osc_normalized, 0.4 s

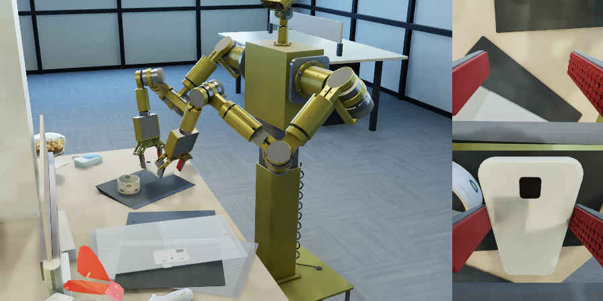R 485 -179 88, -3 18 -98, -97 -24 -1, 74. L 520 94 164, 12 -48 -87, -97 -26 1, 75. Base. Camera 1149 1708 872, -44 -83 -34, -88 47 0

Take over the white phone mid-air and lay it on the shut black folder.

[-0.012, -0.239, -0.285, -0.029, -0.001, 0.146, -0.43, 0.231, 0.678, -0.095, 0.017, 0.025, 0.512, -0.74, 0.000, 0.000, 0.000]
